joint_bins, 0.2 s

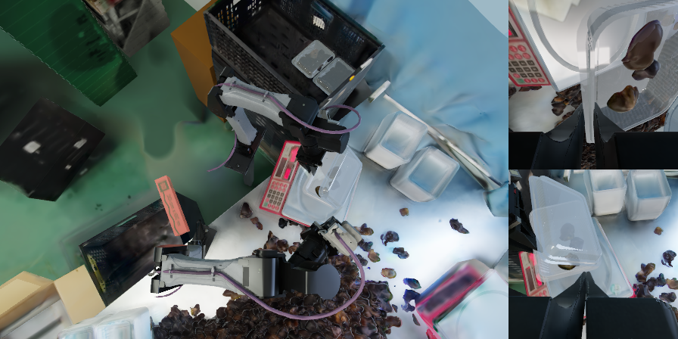R joints 23 91 107 -40 -45 -16, 332 36 406, 32 91 -28, 94 -34 -2, 0. L joints -4 72 85 -79 0 -89, 260 176 270, 41 -3 -91, 91 -8 41, 8. Camera 168 -67 1058, -9 21 -97, 91 41 0

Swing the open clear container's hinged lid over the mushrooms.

129 127 127 130 130 129 0 128 128 128 128 128 128 0
